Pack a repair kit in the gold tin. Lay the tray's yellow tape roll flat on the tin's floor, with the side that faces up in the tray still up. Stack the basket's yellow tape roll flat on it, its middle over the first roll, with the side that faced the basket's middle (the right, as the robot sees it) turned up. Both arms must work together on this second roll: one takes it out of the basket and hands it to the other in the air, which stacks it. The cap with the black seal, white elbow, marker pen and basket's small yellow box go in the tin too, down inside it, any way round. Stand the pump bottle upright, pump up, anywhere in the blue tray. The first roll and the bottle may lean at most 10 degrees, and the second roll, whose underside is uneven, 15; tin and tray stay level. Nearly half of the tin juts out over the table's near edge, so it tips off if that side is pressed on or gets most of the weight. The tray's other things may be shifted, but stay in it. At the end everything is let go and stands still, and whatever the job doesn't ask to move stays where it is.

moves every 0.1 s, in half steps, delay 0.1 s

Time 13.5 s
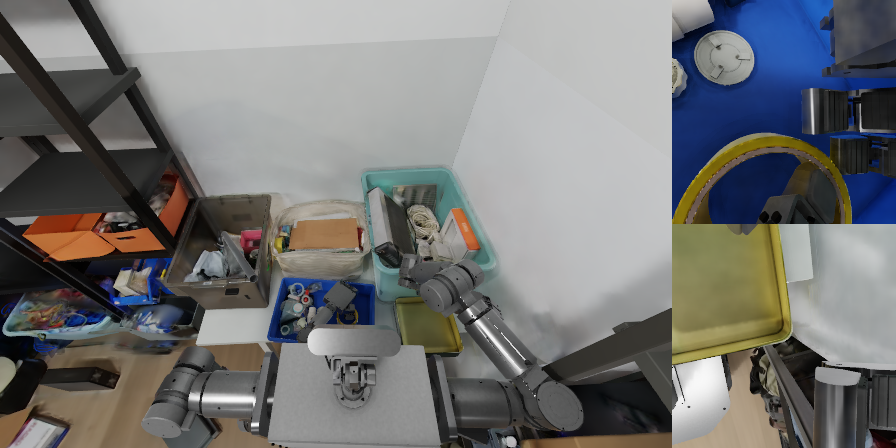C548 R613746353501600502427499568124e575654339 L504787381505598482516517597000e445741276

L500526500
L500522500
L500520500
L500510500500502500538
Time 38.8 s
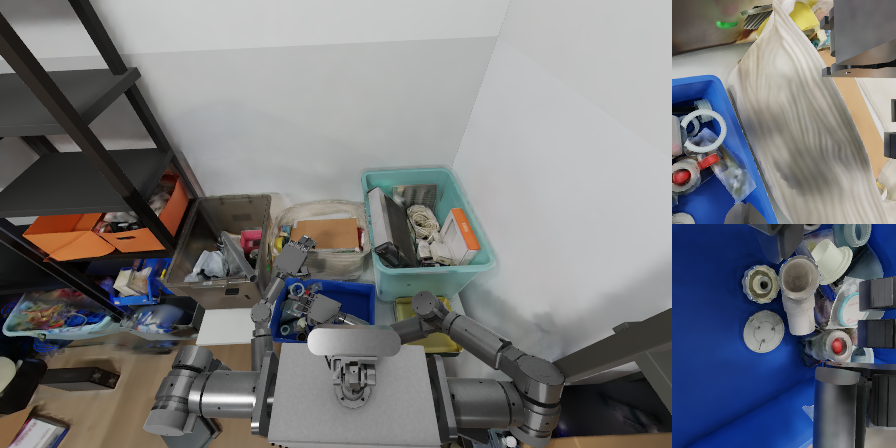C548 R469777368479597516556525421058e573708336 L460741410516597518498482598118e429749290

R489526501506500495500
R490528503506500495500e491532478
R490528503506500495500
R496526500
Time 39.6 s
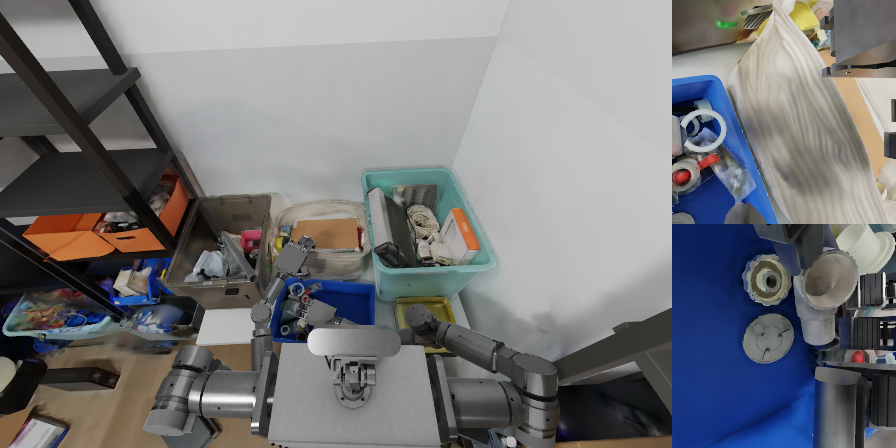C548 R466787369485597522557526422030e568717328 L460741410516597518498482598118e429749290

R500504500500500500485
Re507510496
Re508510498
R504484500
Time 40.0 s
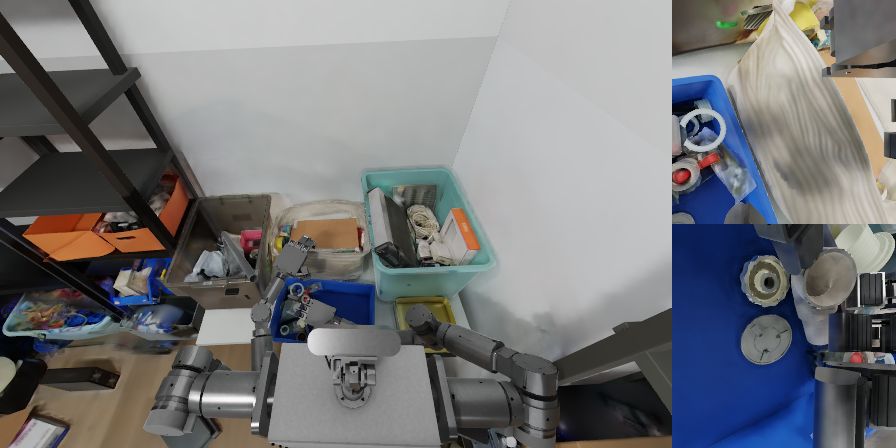C548 R466788369485596522558527423021e569718327 L460741410516597518498482598118e429749290

R504466500
R513448504
R522436504
R530428503
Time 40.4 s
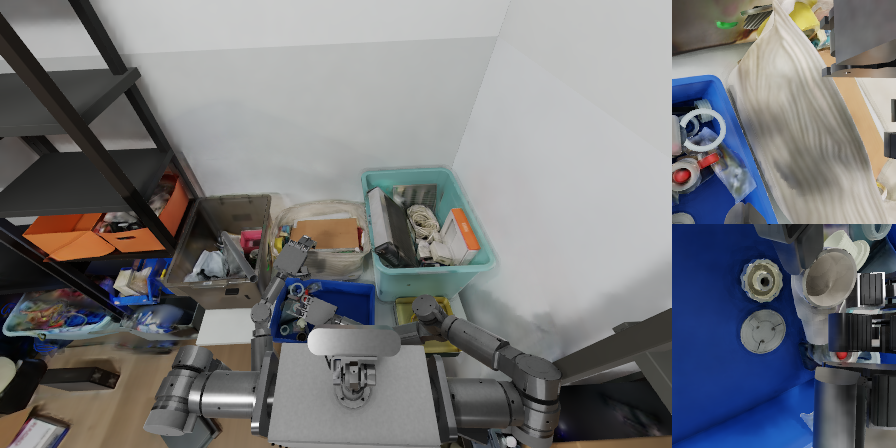C548 R467780368486596522558526423021e574712334 L460741410516597518498482598118e429749290

R536426504
R530440505e542454530
R522454504e532466520
R512478501
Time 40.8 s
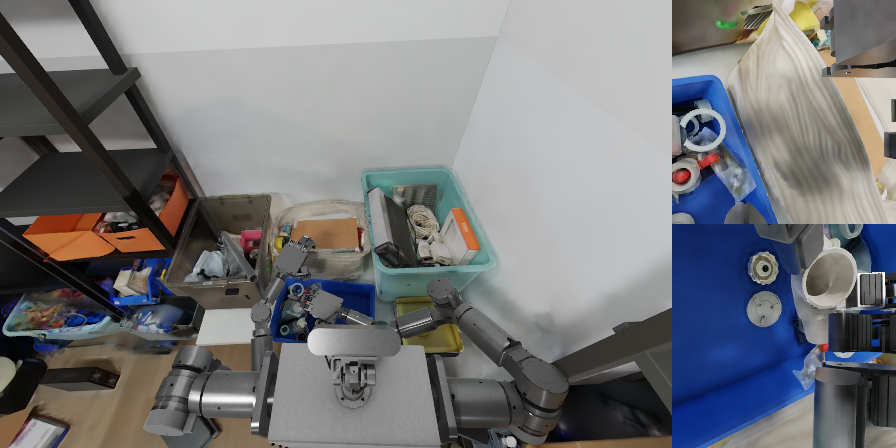C548 R473767369485596523558527423021e582702341 L460741410516597518498482598118e429749290

R504494503
hold
hold
R504500498502498499500e501496502
R513498487503496501500e504486504
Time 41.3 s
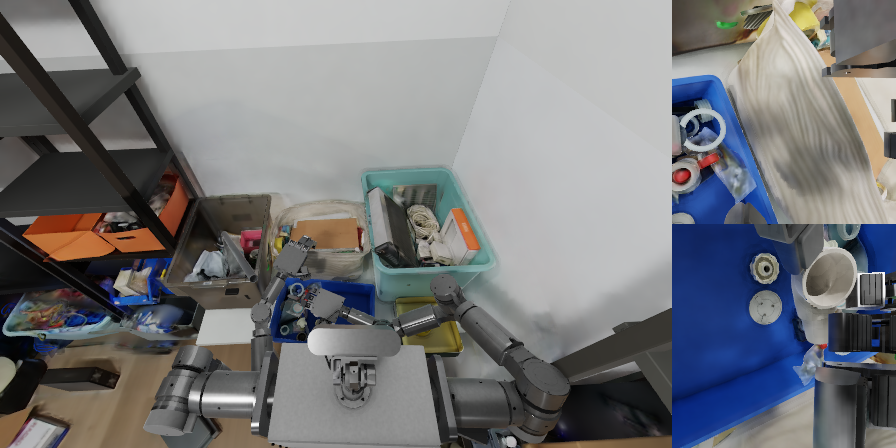C548 R474764368485596522558526423021e584699343 L460741410516597518498482598118e429749290

R530498476504494500500e507474510
R551498468504492500500e512460514
R573500463504490500500e513448516
R596502465504490498500e514438515
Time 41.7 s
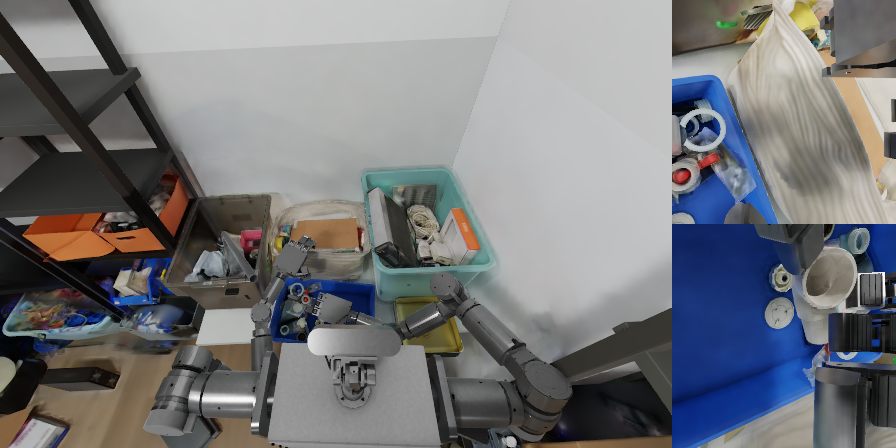C548 R483764362484596523562528427021e586692345 L460741410516597518498482598118e429749290

R622502472502492495500e513430513
R642498484500496491500e514424511
R655486496497500490500e512422505
R659474505497504490500e510424502
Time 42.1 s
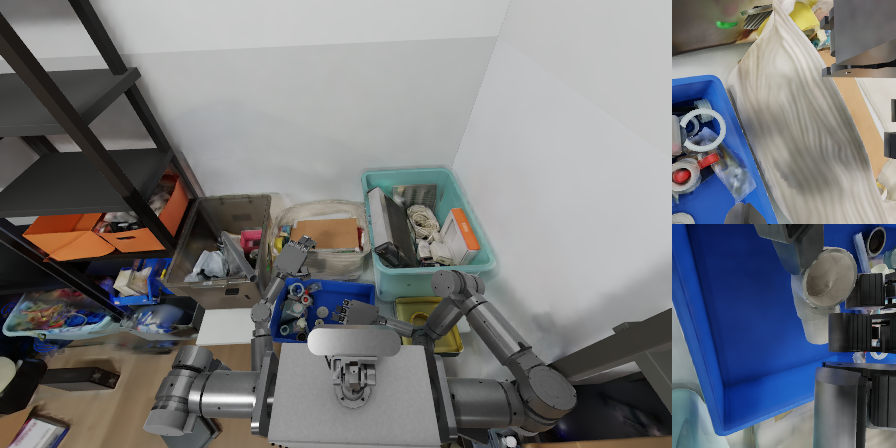C548 R506765357486596523567526430021e588680347 L460741410516597518498482598118e429749290

R655462513499508489500e508430498
R639454517498510492500e506436495
R616454517499512494500e504448494
R586460515502510495500e503460492
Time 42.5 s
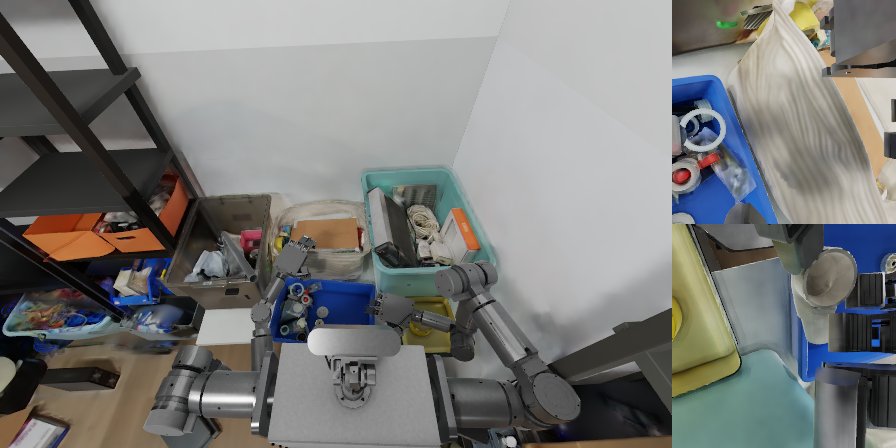C548 R538758359494598520565519426021e590665347 L460741410516597518498482598118e429749290

R552474510501506497500e502476495
R518488504e499488498
hold
hold
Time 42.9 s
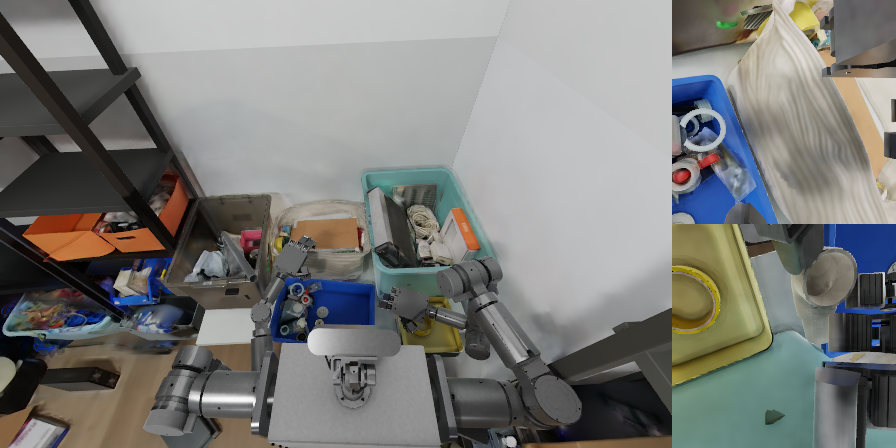C548 R551753361498598521561518423021e591660346 L460741410516597518498482598118e429749290

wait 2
R515510503498504496500e498506501
R559536515496516488500e497526508
R611564524496528479500e498552514
R650578527497534472500e495574516
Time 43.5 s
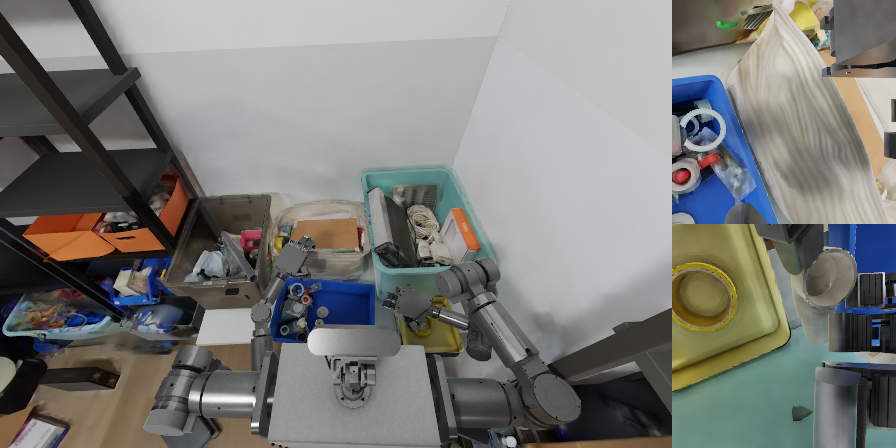C548 R556756363502598520558515420021e590662347 L460741410516597518498482598118e429749290

R668576522500532469500e493586513
R666560517505528466500e493588508
R644540514508520467500e490580503
R608522510507512474500e490564498
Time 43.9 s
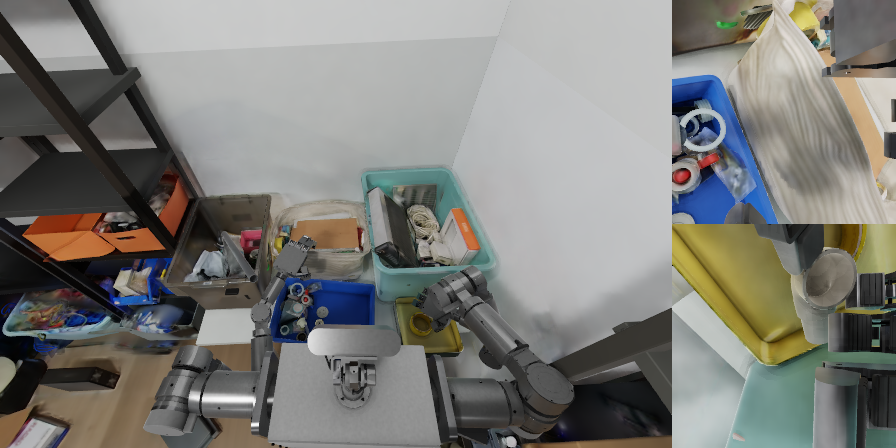C548 R593771368532593517538504408021e589680349 L460741410516597518498482598118e429749290

R562512507505506484500e495540498
R521504503504502494500e499516498
hold
hold
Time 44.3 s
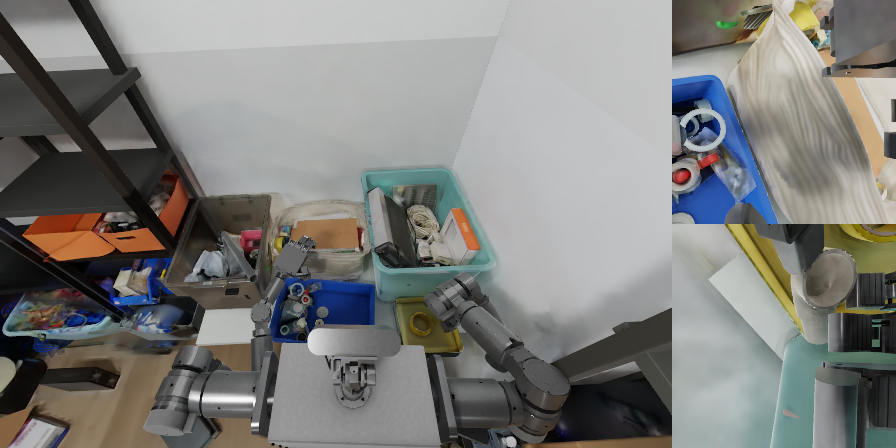C548 R605774369541589518535503406021e588688349 L460741410516597518498482598118e429749290

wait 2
R500512500
R500524500
R497530499
R499526498e516506501
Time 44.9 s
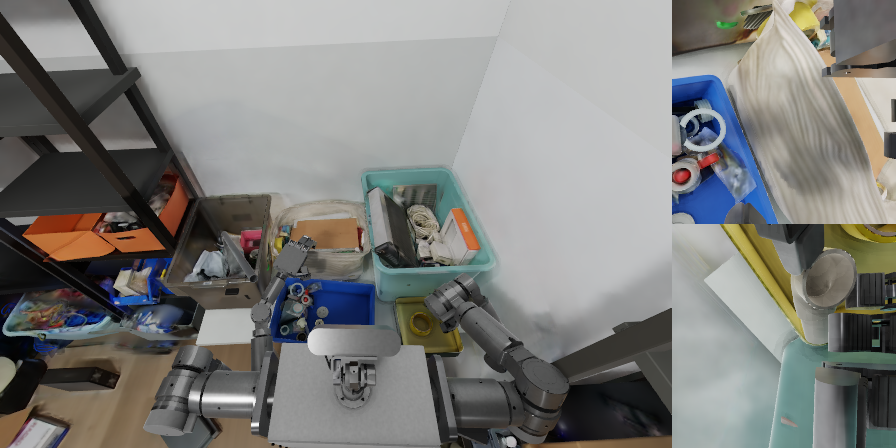C548 R604776370541589519535504406021e589690349 L460741410516597518498482598118e429749290

R499524498e519504502
R498526501
R498528501
R499524498
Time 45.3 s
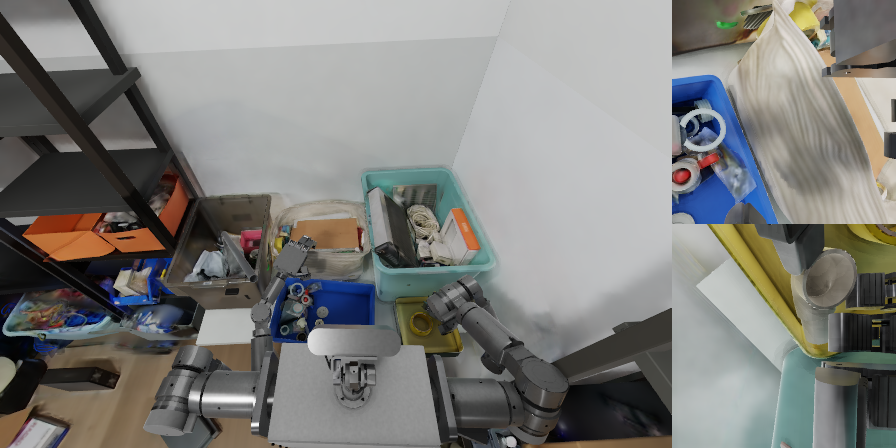C548 R604782370541589519535504406021e591692349 L460741410516597518498482598118e429749290

R499520498
R500520500
R500512500498500501538
R500504500498500501538
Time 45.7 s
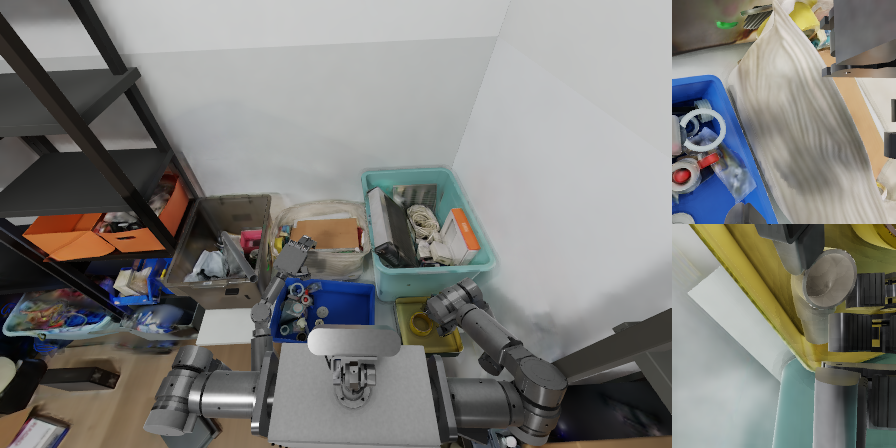C548 R604786369541589519535504406028e592695349 L460741410516597518498482598118e429749290

R500500500500500500516
hold
hold
hold
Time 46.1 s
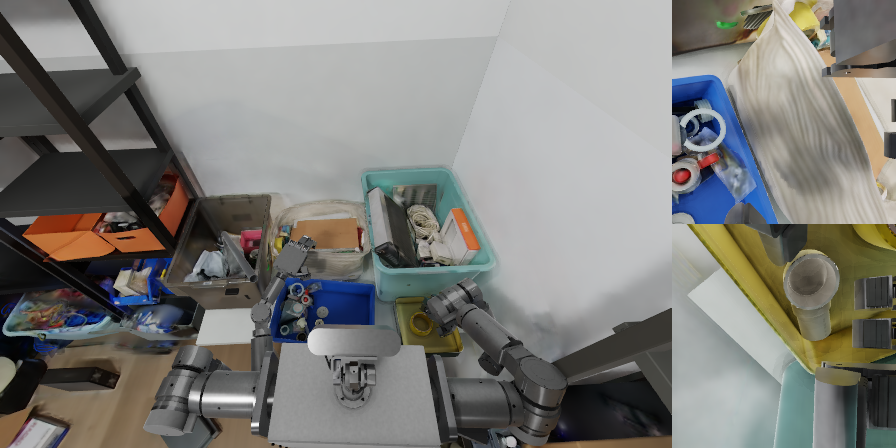C548 R604787369541589518535503406051e592695349 L460741410516597518498482598118e429749290

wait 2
R499474498
R499450498
R493422495500500500506
R488402490500500500506e487414505
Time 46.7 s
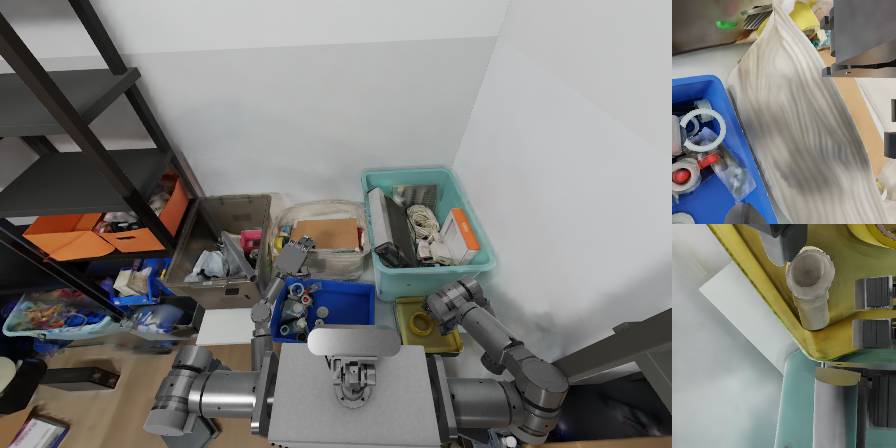C548 R604779369542589518534503406052e591690349 L460741410516597518498482598118e429749290

R487414491500500500505e494418501
R490432494
R496464496
R497490499
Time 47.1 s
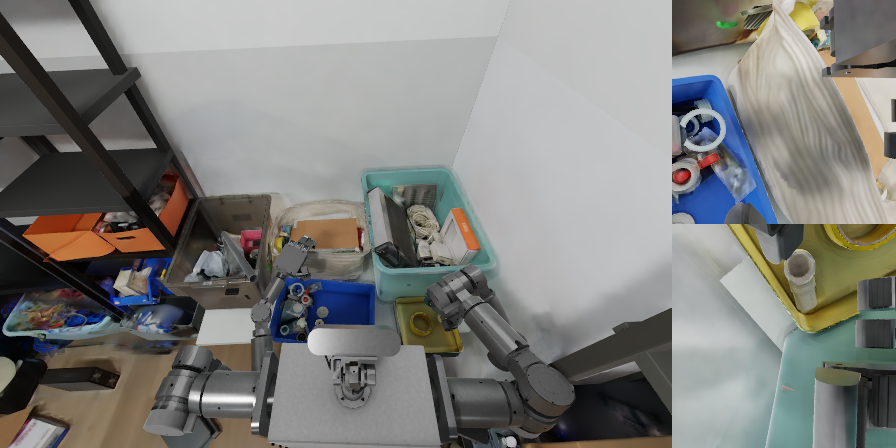C548 R603763367542589518534503406057e588676349 L460741410516597518498482598118e429749290

hold
hold
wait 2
L502504490497504499500e500500496
L506510459496516497500e490506480
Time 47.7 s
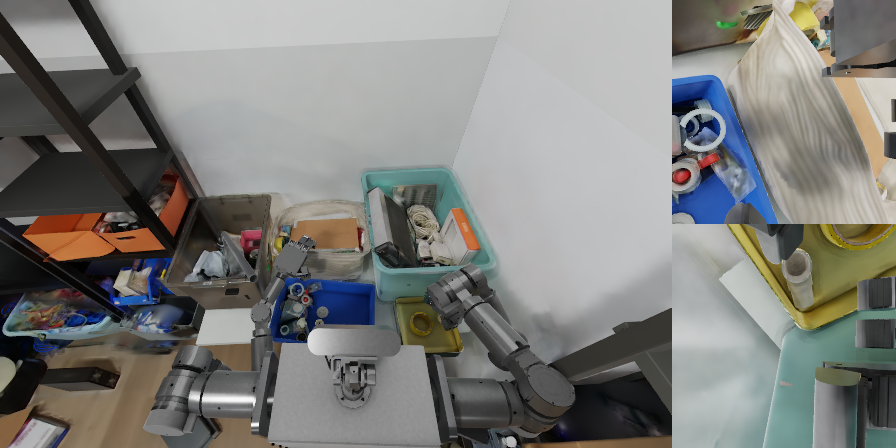C548 R602763367542589518534503406057e588675349 L460741410516597518499482598118e429750289

L509512426500528496500e475512463
L512512404503536496500e468514454
L512504404504534498500e470512459
L508500431502524499500e479506472
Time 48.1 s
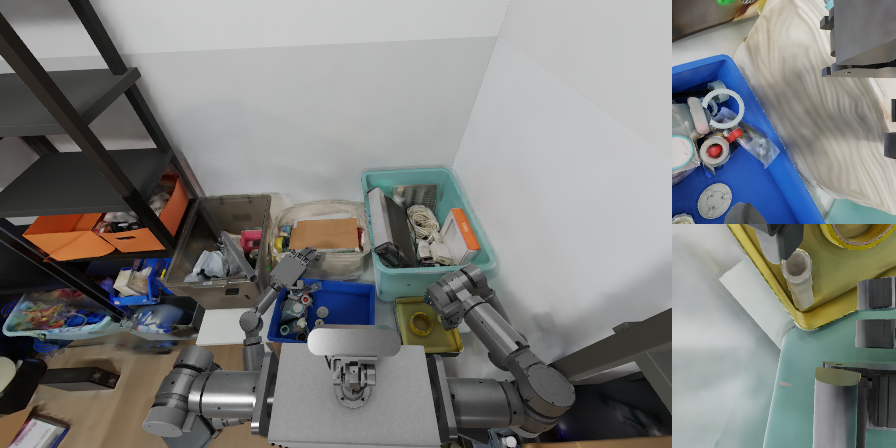C548 R602763367542589518534503406057e588675349 L462743397522597514516482597118e425751284

L503500471500510500500e493502490
L500502496
hold
hold
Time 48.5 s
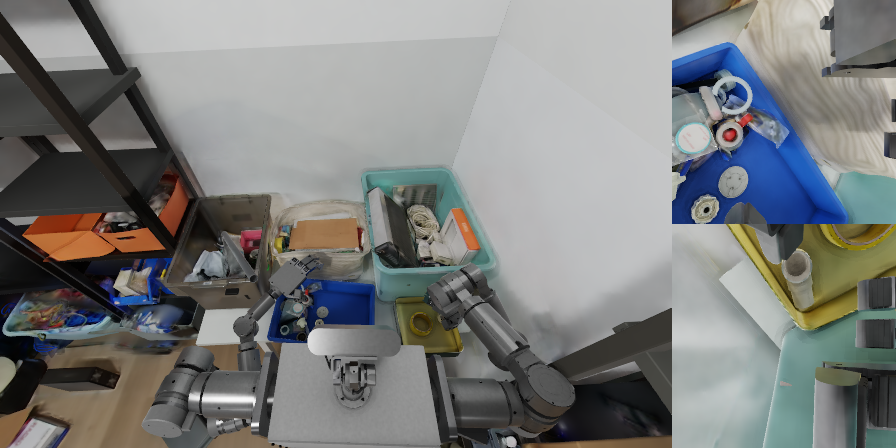C548 R602763367541589518534503406057e588675349 L463743388523596513526481595118e422752280

hold
L498526492494504501500e497500499
L494588471479514504500e492502497
L488646441463524507500e487504496
L480662416455530505500e484506495
L475636412460528500500e485506497
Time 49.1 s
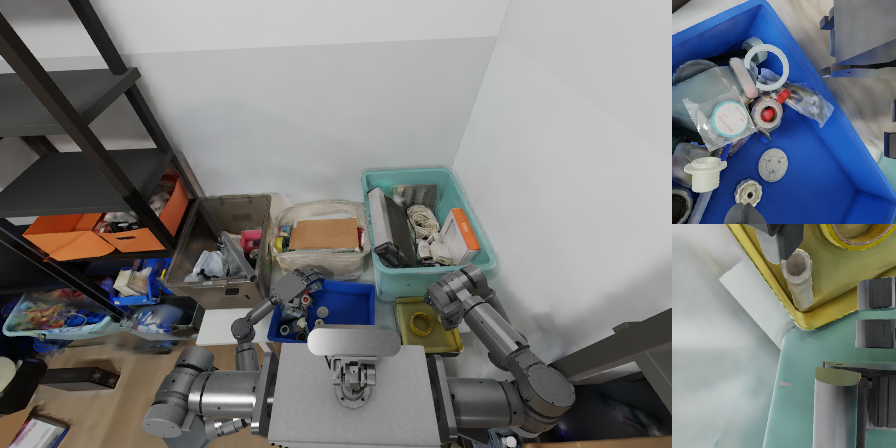C548 R602763367541589518534503406057e588675349 L461764380520598492538500592118e421753280

L483582435474518497500e489504496
L493530472490506498500e496502496
L499504494
hold
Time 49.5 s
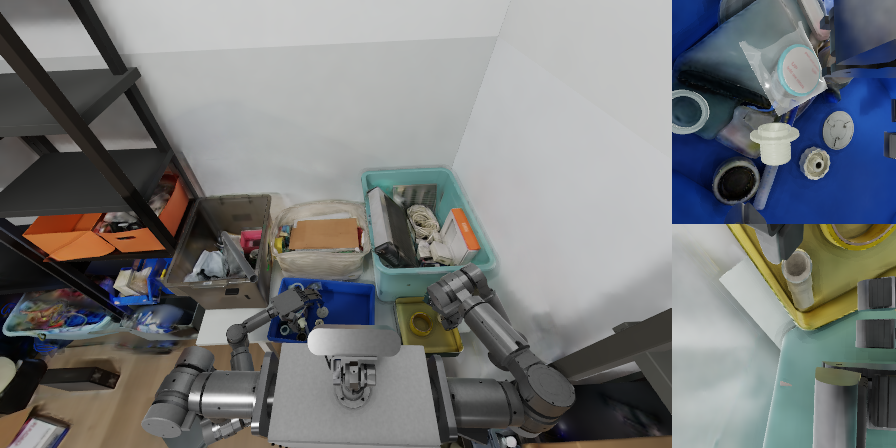C548 R602763367541589518534503406057e588675349 L459780369519594473548515587118e419753279

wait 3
L500502500
L498504501
L498506501502500499500
L500506500
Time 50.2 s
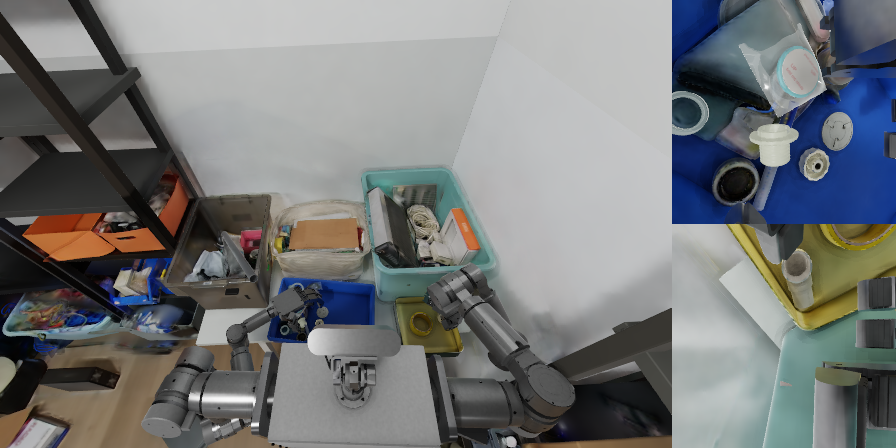C548 R602763367541589518534503406057e588675349 L458780369519595474548514587118e419753279

L499504498
L499504498502502499500
L500506500
hold
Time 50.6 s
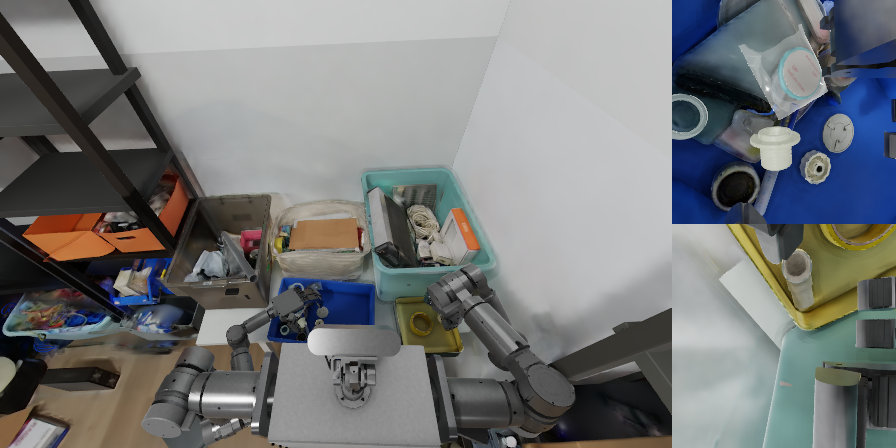C548 R602763367541589518534503406057e588675349 L458781369520595475548513587118e419753279

L500502500
L499504498
L499506498
L500506500502500499500
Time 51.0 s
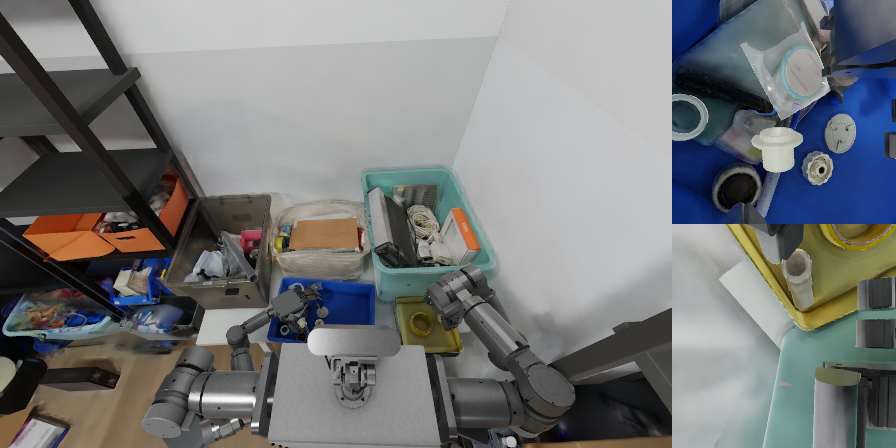C548 R602763367541589518534503406057e588675349 L458782369520595475548512587118e419754279

L500504500
L499504498
L499504498
L500504500502500499500
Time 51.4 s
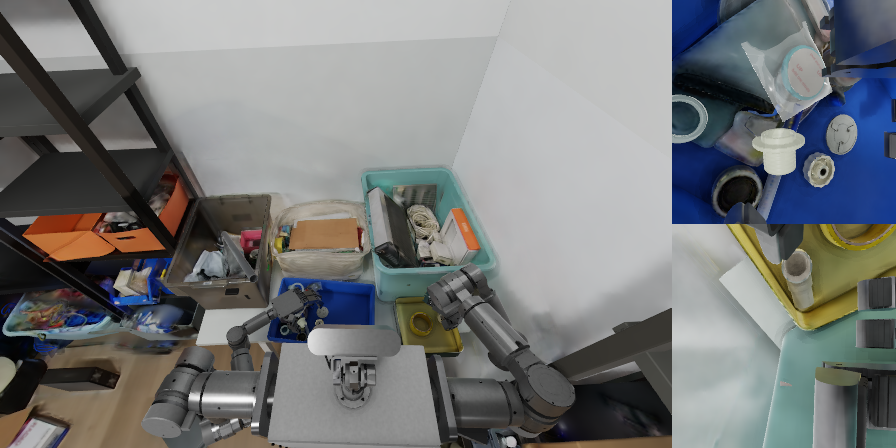C548 R602763367541589518534503406057e588675349 L458782369520595476548511587118e418754279

L500504500
L500504500
L500506500
L499506498502500499500
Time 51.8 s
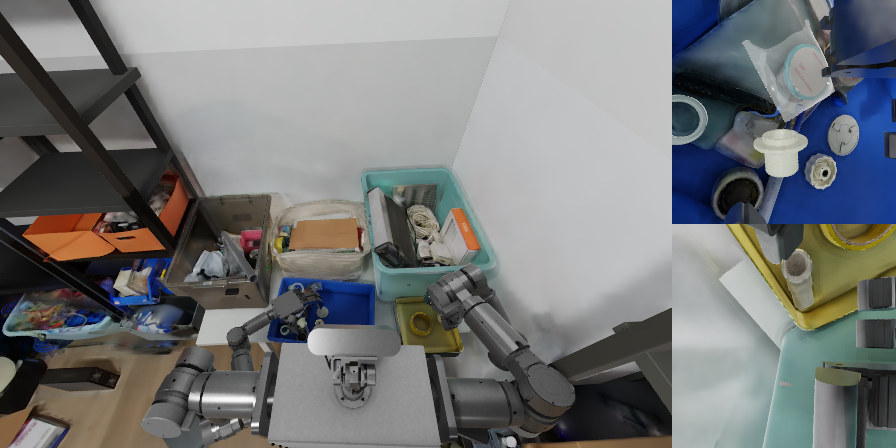C548 R602763367541589518534503406057e588675349 L458783369520595477548511587118e418754278

L499504498
L499504498
L498504501502502499500
L500504500
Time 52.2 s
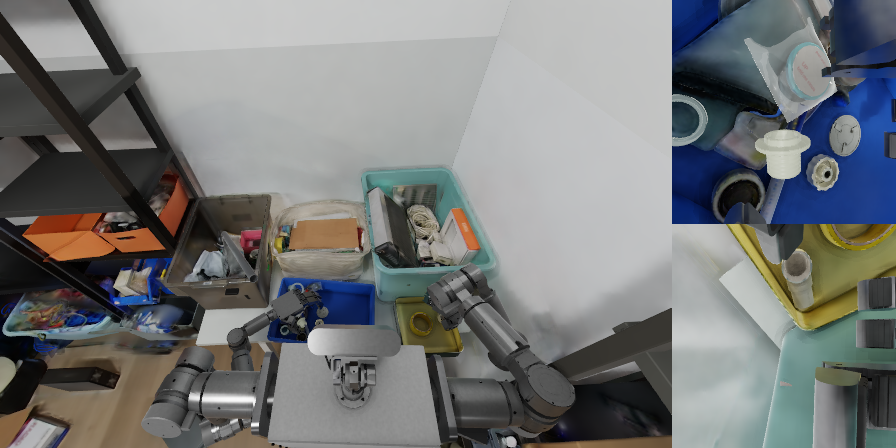C548 R602763367541589518534503406057e588675349 L458784369521595478549510587118e418754278

L500504500
L500504500
L499504498
L499504498502500499500
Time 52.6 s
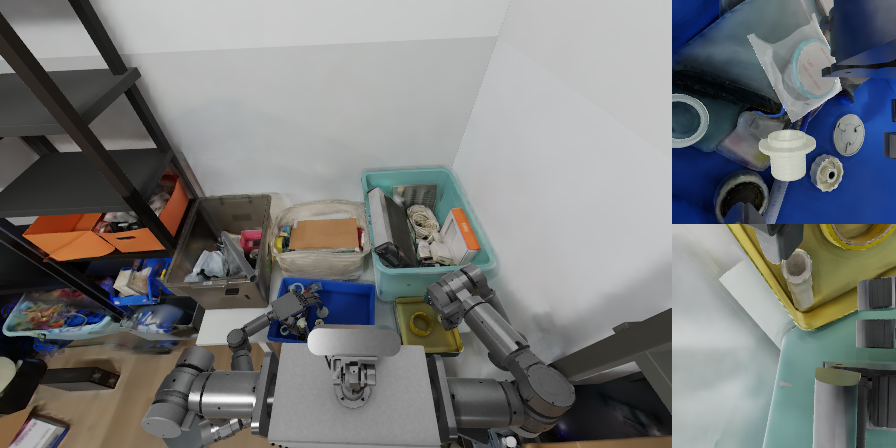C548 R602763367541589518534503406057e588675349 L458785368521595478549509587118e418754278

L500506500
L500506500
L500504500
hold
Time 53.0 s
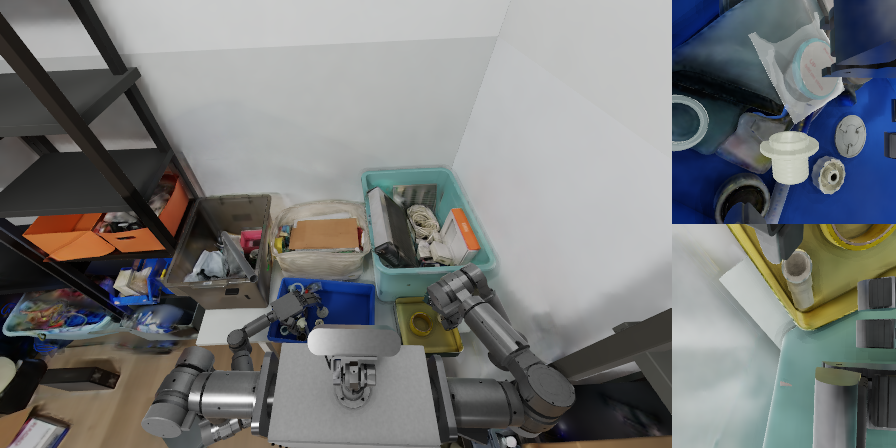C548 R602763367541589518534503406057e588675349 L457786368521595479549508587118e418754278

L499502498502500499500
L499504498
L500506500
L500506500
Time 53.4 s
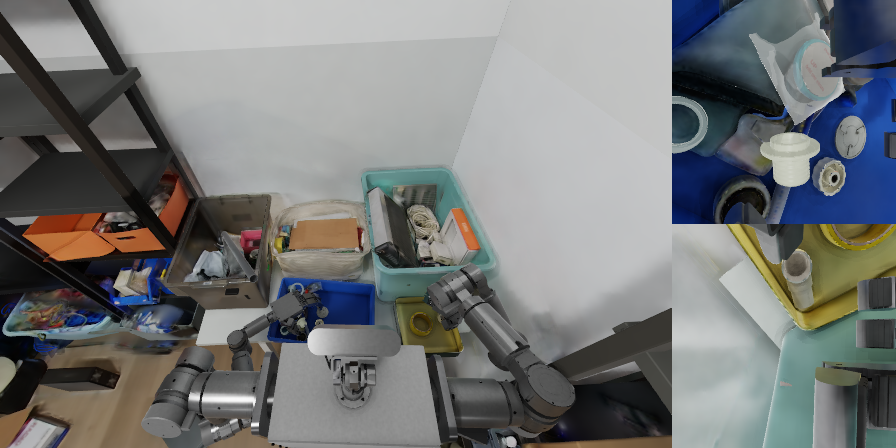C548 R602763367541589518534503406057e588675349 L457787369522595480549507587118e418754278

L500504500
L500504500
L500506500
L500506500
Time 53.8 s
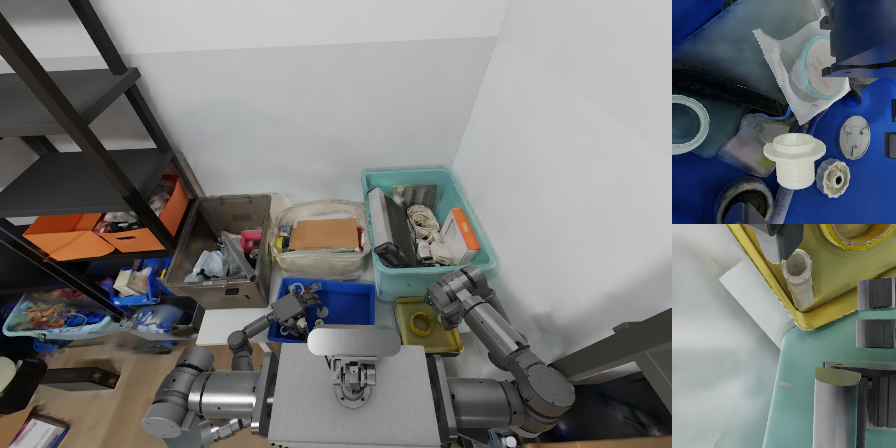C548 R602763367541589518534503406057e588675349 L457788368522595479549508587118e418754278

L500504500
L500504500502502499500
L500504500
L499504498
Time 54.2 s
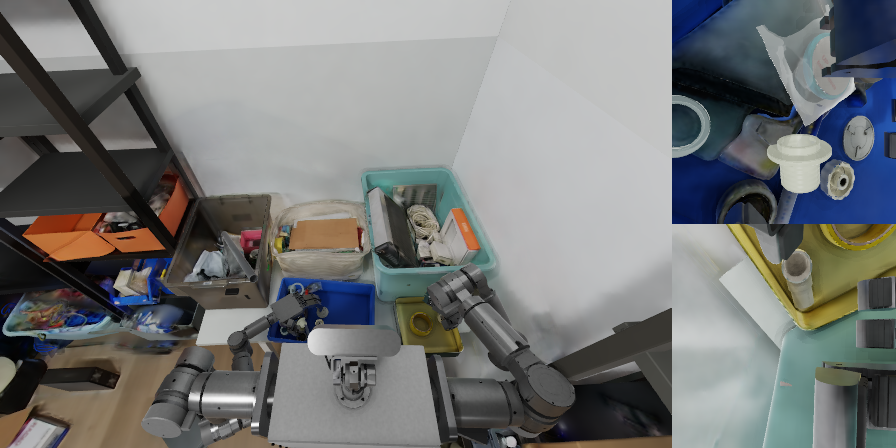C548 R602763367541589518534503406057e588675349 L457789368522596480550507586118e418754278

L499504498
L500506500
L500506500
L500504500
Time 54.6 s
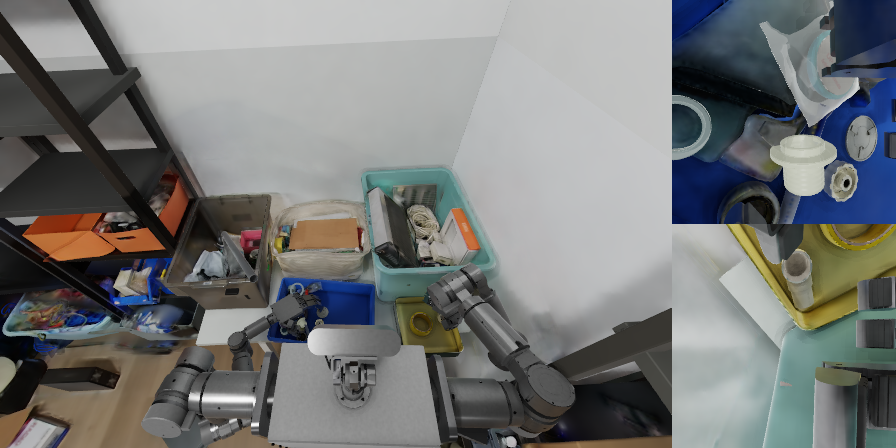C548 R602763367541589518534503406057e588675349 L457790368522596480550507586118e418754279

L500504500
L500504500
L502504499
L502504499
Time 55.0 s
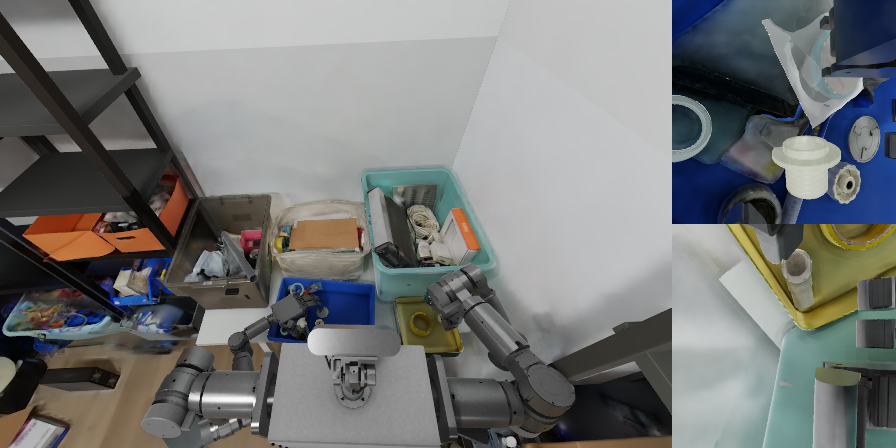C548 R602763367541589518534503406057e588675349 L457791368522596480550507586118e417754279

L500504500
L500506500
L500506500
hold
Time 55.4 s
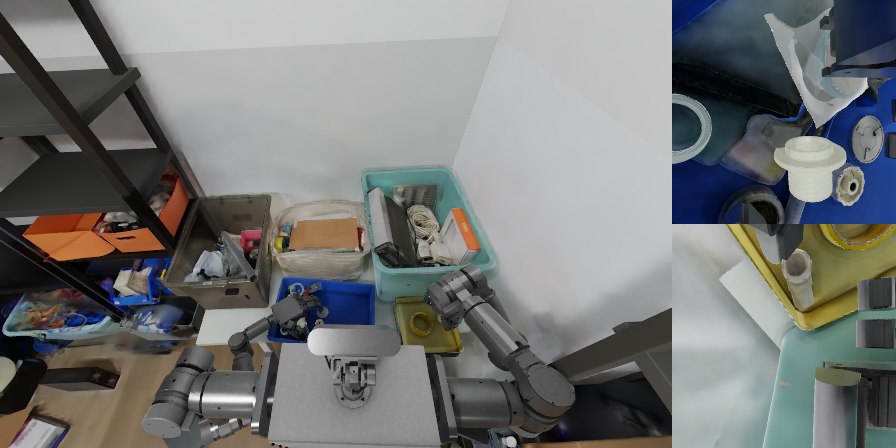C548 R602763367541589518534503406057e588675349 L457792368522595480550507586118e418754279

hold
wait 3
L513500503502496504500
L524500503505492509500
L521500503502494508500
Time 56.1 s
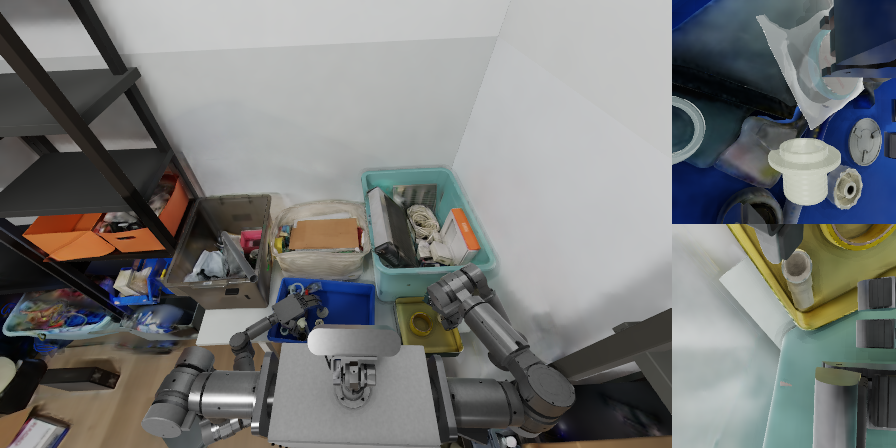C548 R602763367541589518534503406057e588675349 L458792369520596482548506587119e419753278

L521500503501494506500
L527500504503492510500
L523502502502494508500
L523504502504494507500
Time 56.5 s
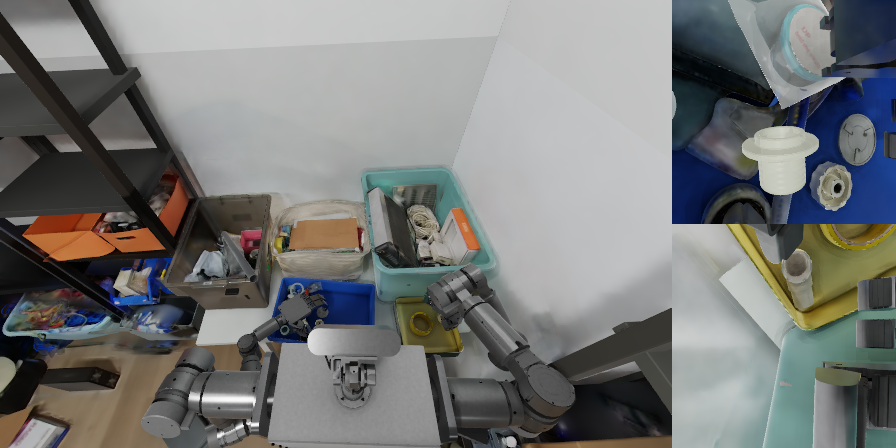C548 R602763367541589518534503406057e588675349 L464792370515598485544508590119e425751274

L527506504505492509500
L523504502502494508500
L521502503502496508500
L524500503505496509500
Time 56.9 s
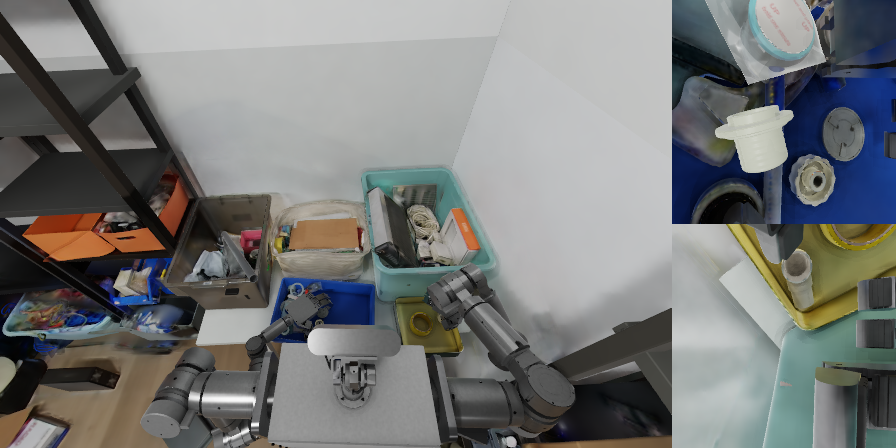C548 R602763367541589518534503406057e588675349 L469792371510599488539507592119e431749271

L521498503505498506500
L521500501505500506500
L526498503507502510500
L521498501506504508500
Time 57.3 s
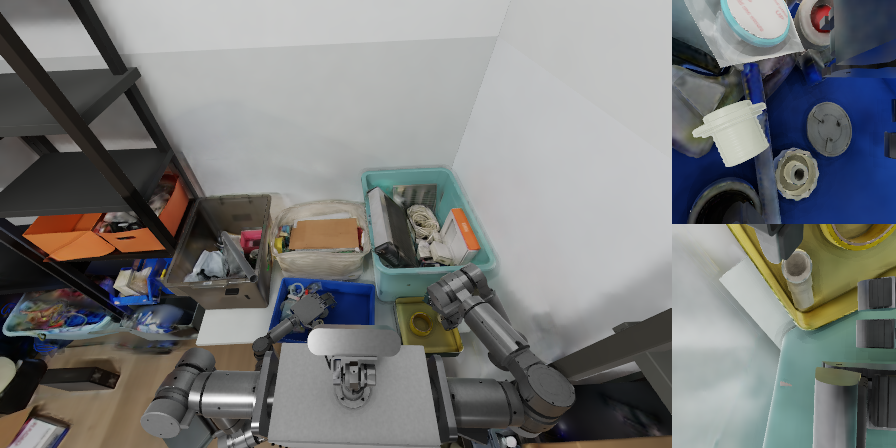C548 R602763367541589518534503406057e588675349 L474791371505600493538505592118e435747270

L522496500505506506500
L526496503509508509500
L521496503508508507500
L521496501508508507500
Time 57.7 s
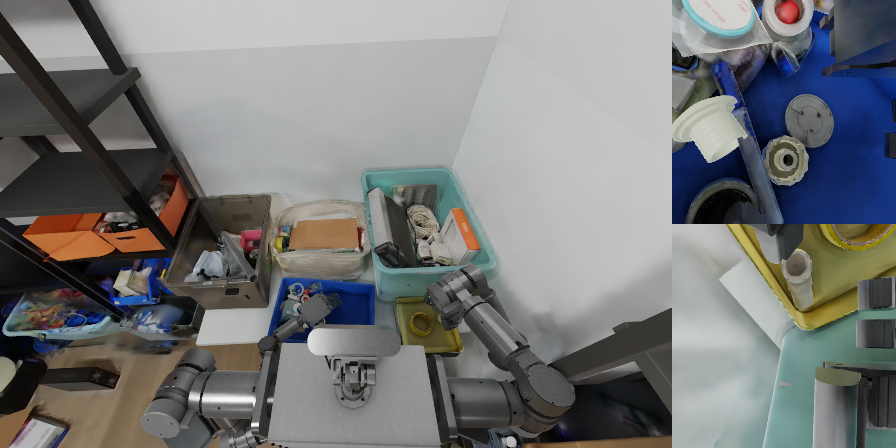C548 R602763367541589518534503406057e588675349 L479791372498600498542502591118e437746270

L525496501509510509500
L522498500508508507500
L521500503508508507500
L526498503508508507500
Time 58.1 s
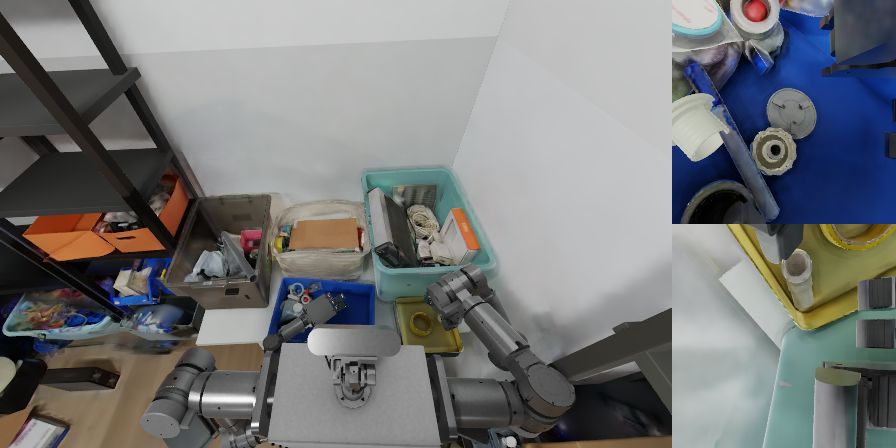C548 R602763367541589518534503406057e588675349 L483790372493600504547499588118e437745270

L521496501507508505500
L521496503509506504500
L525496505512506505500
L521496503508504503500
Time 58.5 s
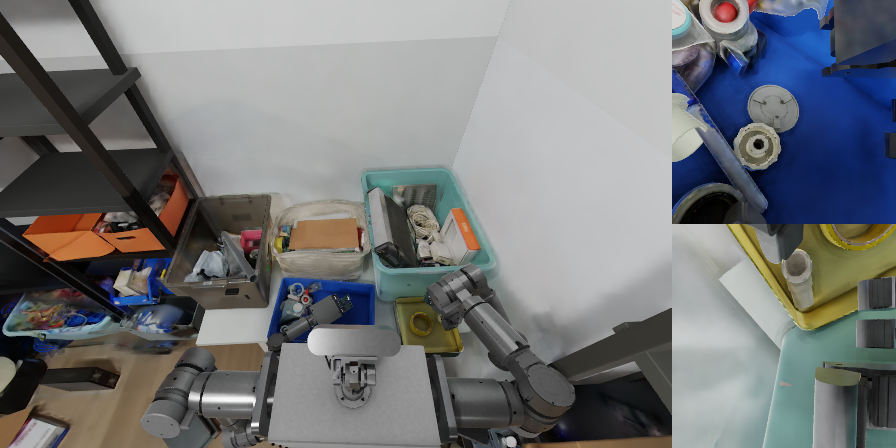C548 R602763367541589518534503406057e588675349 L488790372488599513553495585118e437745271

L521496505507502501500
L524498508511500499500
L522500507508500498500
L520498508508498494500
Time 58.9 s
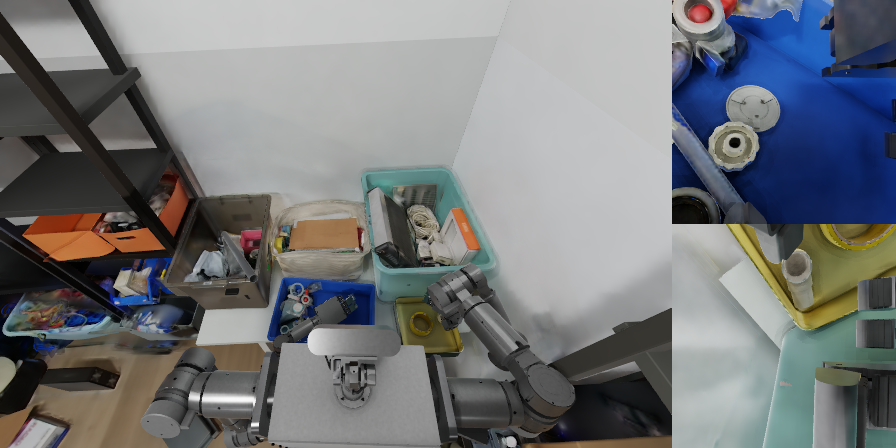C548 R602763367541589518534503406057e588675349 L492790373487597520554490584118e439744271

L520498512511496495500
L521500510508496494500
L518500509508496494500
L516500510508496494500
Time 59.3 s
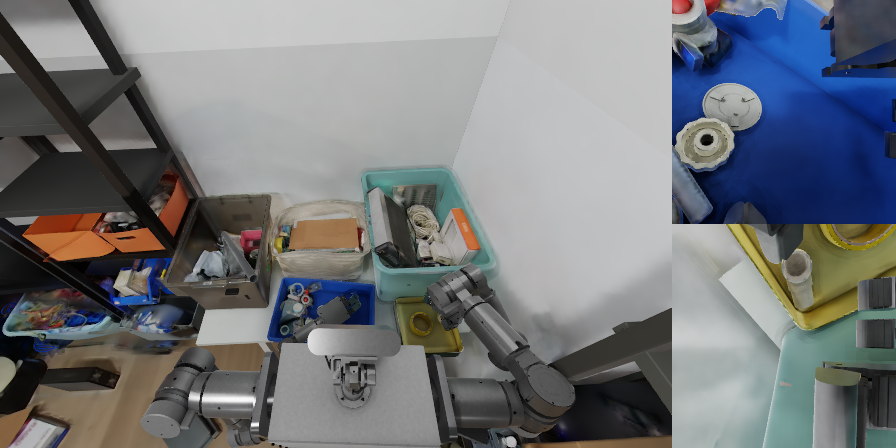C548 R602763367541589518534503406057e588675349 L496790375490596526552483584118e440743272

L515500508508496494500
L515500508506496495500
L513500507504498496500
L511498508504498496500
